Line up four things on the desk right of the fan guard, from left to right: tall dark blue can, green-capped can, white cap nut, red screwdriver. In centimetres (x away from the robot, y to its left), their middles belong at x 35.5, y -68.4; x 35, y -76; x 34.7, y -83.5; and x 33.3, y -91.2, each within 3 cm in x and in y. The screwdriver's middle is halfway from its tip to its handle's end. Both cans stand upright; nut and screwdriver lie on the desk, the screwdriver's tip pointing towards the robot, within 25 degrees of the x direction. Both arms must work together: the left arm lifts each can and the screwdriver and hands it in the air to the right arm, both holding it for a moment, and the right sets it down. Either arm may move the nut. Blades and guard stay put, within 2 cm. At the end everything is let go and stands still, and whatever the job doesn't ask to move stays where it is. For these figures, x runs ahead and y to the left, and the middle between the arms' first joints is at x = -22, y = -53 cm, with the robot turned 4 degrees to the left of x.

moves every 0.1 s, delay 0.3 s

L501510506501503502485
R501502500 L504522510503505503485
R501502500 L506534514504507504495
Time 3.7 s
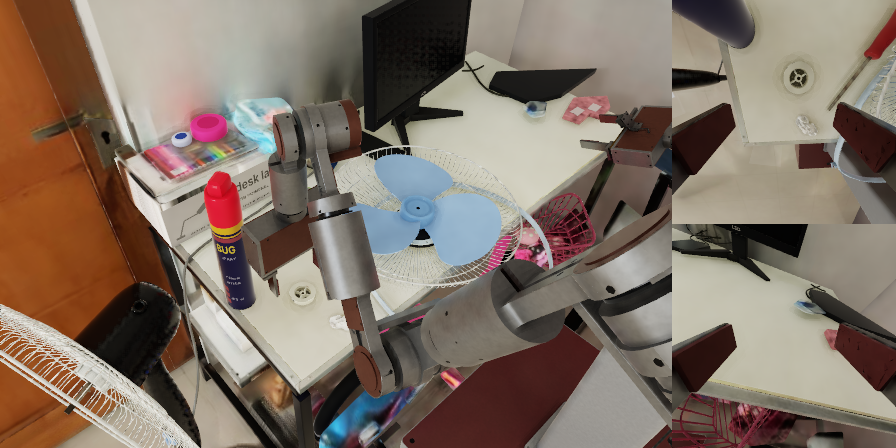C545 R656682512439539569563471572084e749658392 L485675394499600504578498563084e519655340

L507540517505509504500
L505539512503506502500
L502535505
L500527502
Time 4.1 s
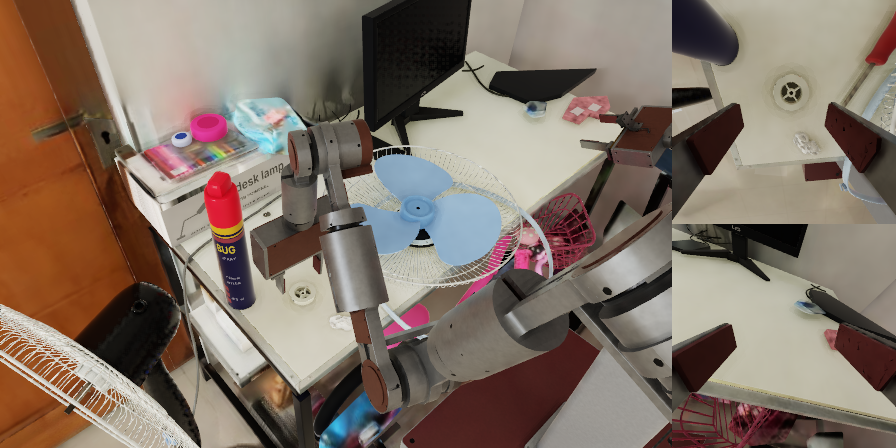C545 R656682512439539569563471572084e749658392 L486687401493599511584500554069e522658335

L500522501
L501512500
L502504499
L501501499
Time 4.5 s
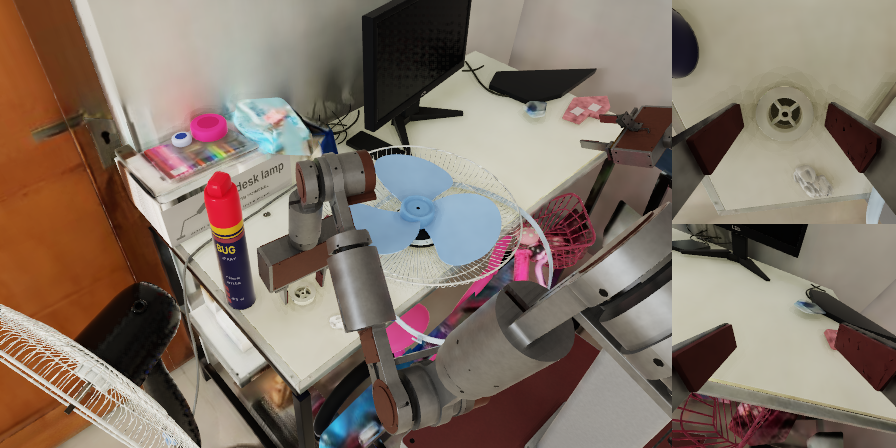C545 R656682512439539569563471572084e749658392 L486697403492599512585500553069e524661331

hold
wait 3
L501500499500501500460
L501500500500501500460
L500500500500500500460
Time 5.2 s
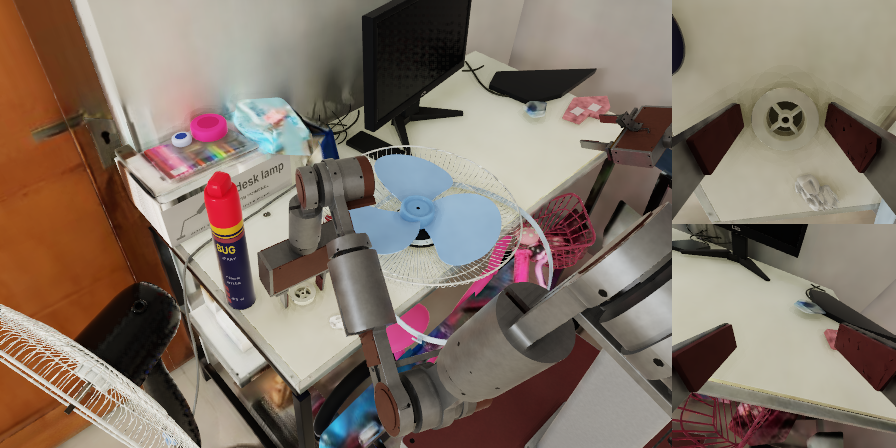C545 R656682512439539569563471572084e749658392 L486700403492599512585500553069e525662330

L500500499500500500460
L500500499500500500460
L500500500500500500460
R489497494500498502500 L501486500500503500490
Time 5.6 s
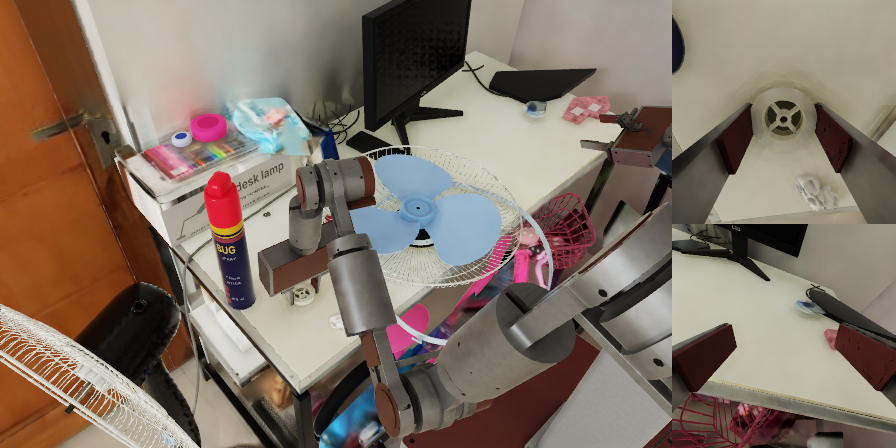C545 R656682512439539569563471572084e749658392 L486700403492599512585500552046e525662330

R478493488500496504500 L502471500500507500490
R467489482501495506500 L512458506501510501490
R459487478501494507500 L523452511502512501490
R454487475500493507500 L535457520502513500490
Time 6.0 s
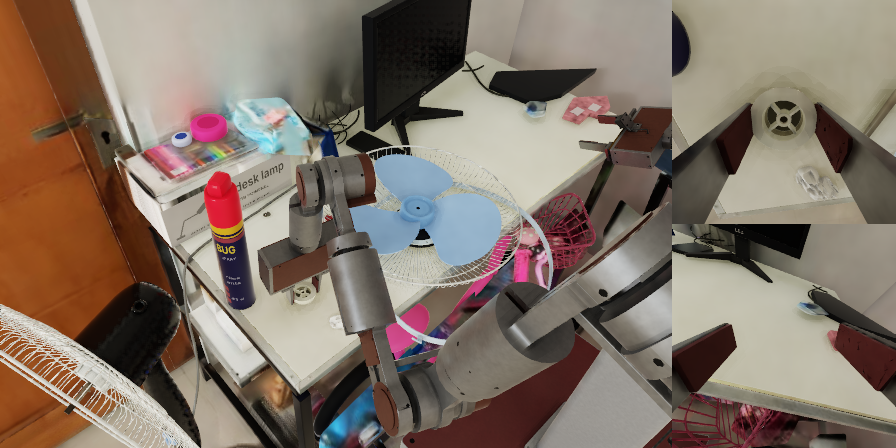C545 R654681510438539568563473573084e748658392 L486696403493599512587500549046e524661331

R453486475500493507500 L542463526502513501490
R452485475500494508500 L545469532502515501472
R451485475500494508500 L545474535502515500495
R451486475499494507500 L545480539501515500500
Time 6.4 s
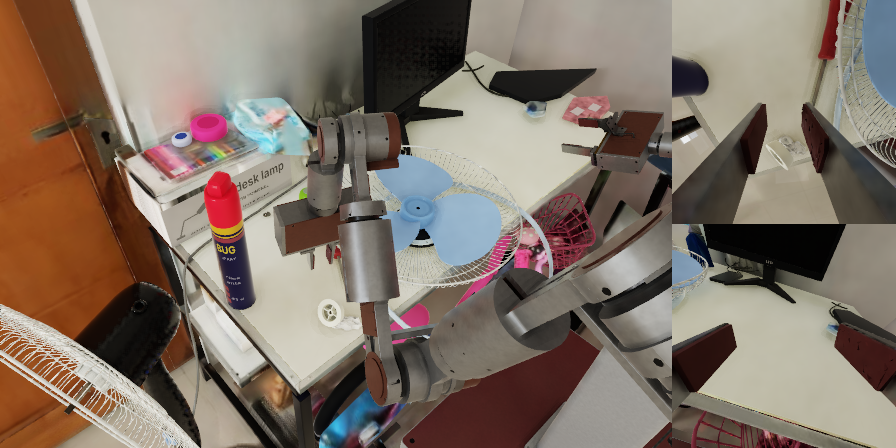C545 R637676500428532562558478579084e746659392 L497678409494599515594501533016e522657340

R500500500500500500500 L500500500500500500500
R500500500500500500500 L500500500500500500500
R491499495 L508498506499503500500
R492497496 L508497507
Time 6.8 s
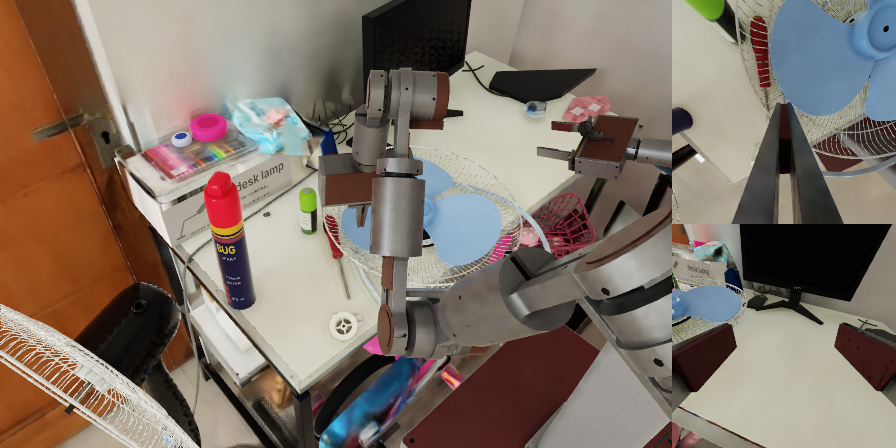C545 R621671492421525556554484583084e739662392 L512669421497598518599500516000e526652353

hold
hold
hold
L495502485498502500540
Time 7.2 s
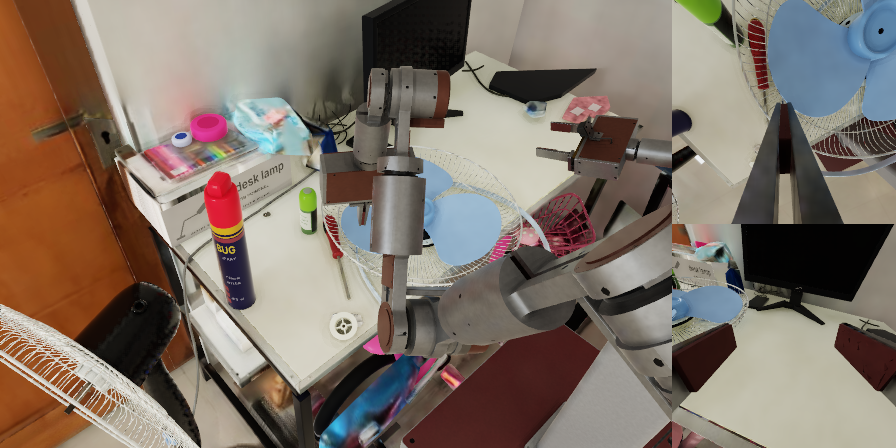C545 R619671490421525555553485583084e739662392 L514669423497598518599501514000e525652353

L491504470497505500540
L487510454495507500540
L485514444493508500529
L486519444492508500517
L488523448493508500500
L491521461495506500500e487506461
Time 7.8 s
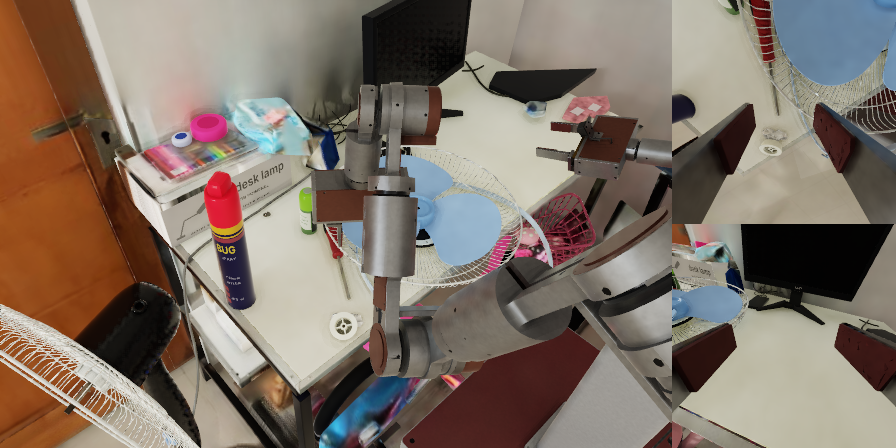C545 R619671490421525555553485583084e739662392 L509672405498599511600501504061e522655342

L494516473496504500500e489503470
L497508487498502500500
L499502496
hold
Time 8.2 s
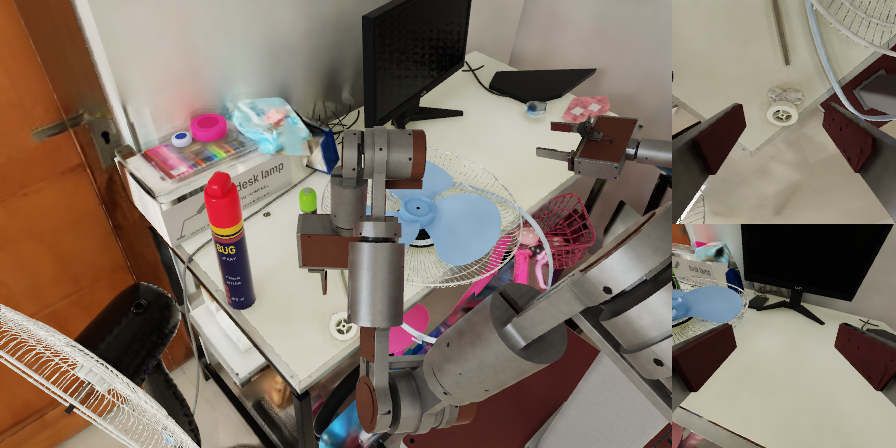C545 R619671490421525555553485583084e739662392 L506680390499600503600501496065e518659329

hold
L500511495500501500500
L499522490501502500500
L499531488502503500500
L499535490502503499500
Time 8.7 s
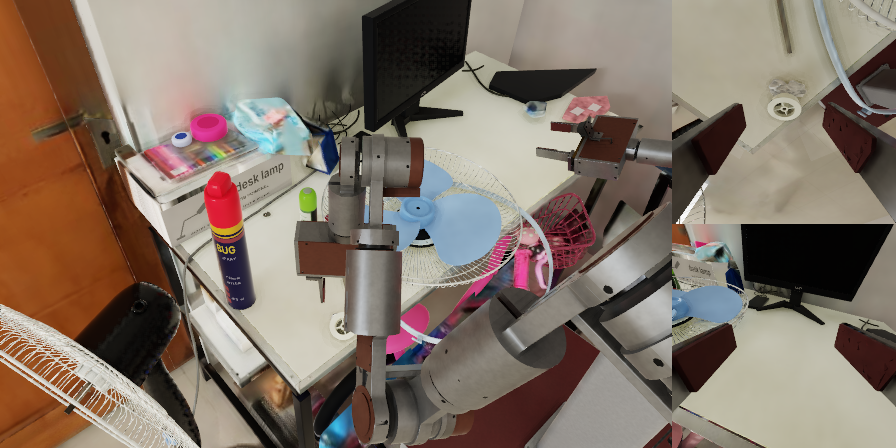C545 R619671490421525555553485583084e739662392 L506682387499600502600501494065e517659325

L499529493501502499500
L499521496
L500511498
L500503499
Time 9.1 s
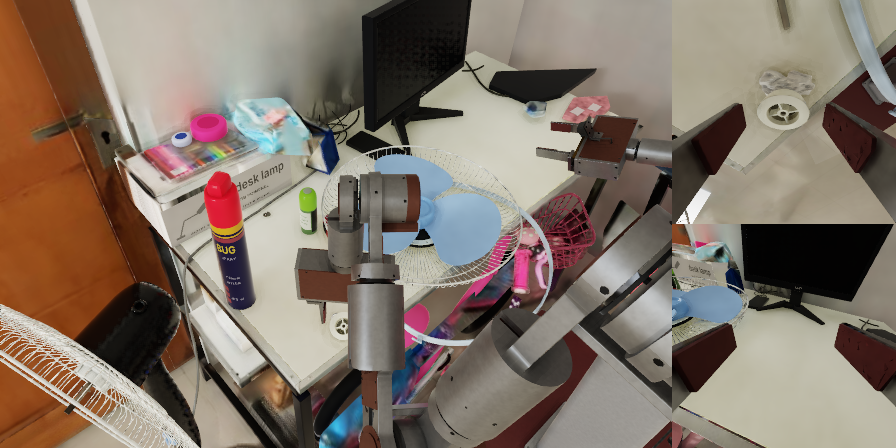C545 R619671490421525555553485583084e739662392 L506694384500600505599500490065e519662314

hold
hold
L500500499500501500460
L500500499500501500460
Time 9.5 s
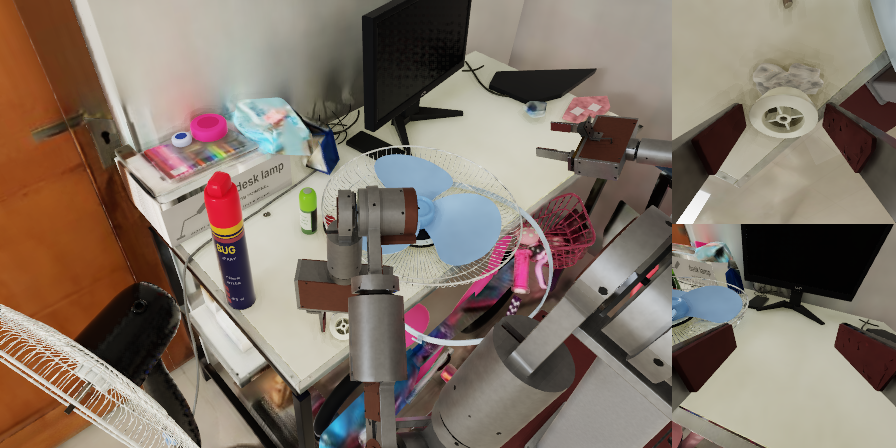C545 R619671490421525555553485583084e739662392 L506698383500600506599500489065e520663311

L500500500500500500460
L500501500500500500460
L500500500500500500460
L500500500500500500460
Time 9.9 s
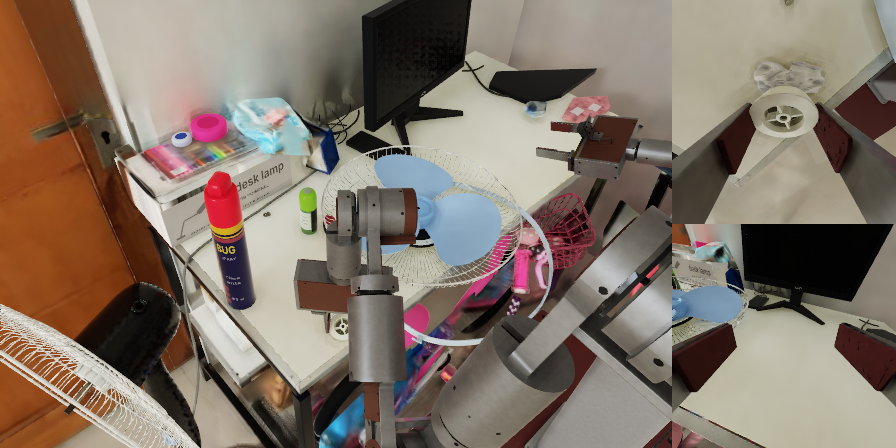C545 R619671490421525555553485583084e739662392 L505698383500600505599500489046e520663310

L500486504500501500490
L500472507499502500490
L502460518499504501490
L505453527499505501490
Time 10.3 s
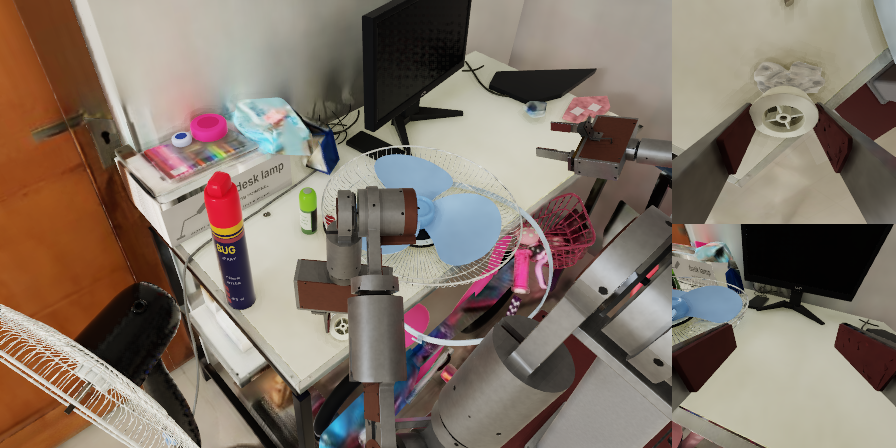C545 R619671490421525555553485583084e739662392 L505697383500600505599500488046e519662312

R492498495501499501500 L511454538499505501490
R484495490 L517459544499505500490
R475493485502498501500e484500493 L522467548499506500490
R469491482503497502500 L525473550498506501490
